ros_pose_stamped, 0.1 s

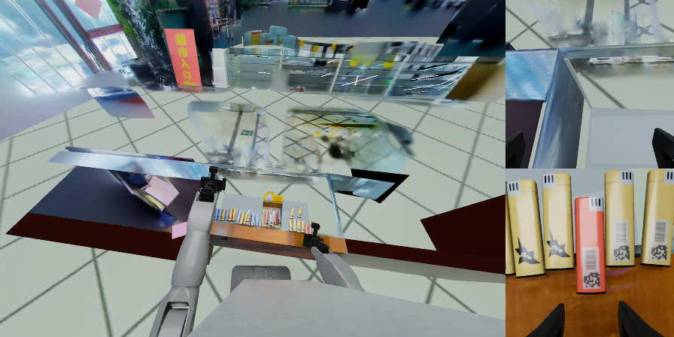R 322 -276 43, 42 -10 -90, -24 -97 0, 37. L 596 293 277, 79 9 -61, -2 -99 -17, 89. Base. Camera 160 60 1003, 58 1 -81, 1 -100 -1
right_pose: {position: {x: 0.3219, y: -0.2764, z: 0.0433}, orientation: {x: 0.968, y: -0.118, z: 0.221, w: 0.027}}
right_gripper: {position: 0.0372}
left_pose: {position: {x: 0.5962, y: 0.2935, z: 0.2771}, orientation: {x: -0.897, y: 0.046, z: -0.435, w: 0.070}}
left_gripper: {position: 0.0894}
base: {forward: 0.0000, left: 0.0000, turn_left: 0.000}

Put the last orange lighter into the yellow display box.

right_pose: {position: {x: 0.3218, y: -0.2730, z: 0.0341}, orientation: {x: 0.970, y: -0.110, z: 0.216, w: 0.023}}
right_gripper: {position: 0.0386}
left_pose: {position: {x: 0.5963, y: 0.2935, z: 0.2772}, orientation: {x: -0.897, y: 0.046, z: -0.435, w: 0.070}}
